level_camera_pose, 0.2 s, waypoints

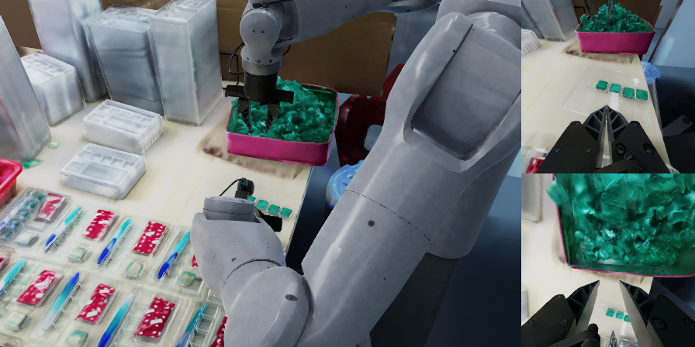R 7 667 936, 0 100 -1, 99 0 -15, 30. L -10 739 731, 11 64 76, 99 0 -15, 0. Camera 759, 1 65 76, 100 -2 0
R502667484500600499599500485030 L497685433511564576599500485000

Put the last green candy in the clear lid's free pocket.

R502666492500600499599500485031 L497685433511564576599500486000
